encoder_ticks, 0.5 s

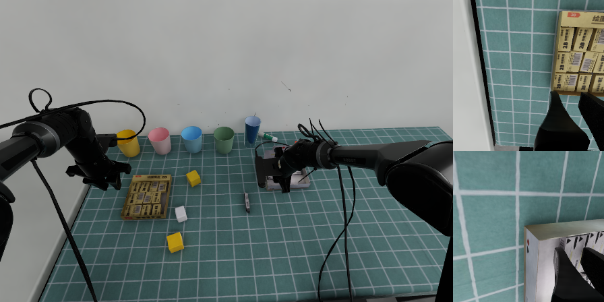R joints 25 120 -72 -15 25 -58, 425 -136 24, 37 3 -93, 93 6 37, 24. L joints 8 100 -74 1 66 5, 336 352 122, 1 1 -100, 4 -100 -1, 28. Camera 25 49 603, 66 -3 -75, -3 -100 1
2329,3412,1226,1881,2337,1393,24,2141,3182,1202,2062,2802,2103,28

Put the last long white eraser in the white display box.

2363,3359,1204,1890,2451,1557,23,2141,3182,1202,2062,2802,2103,27
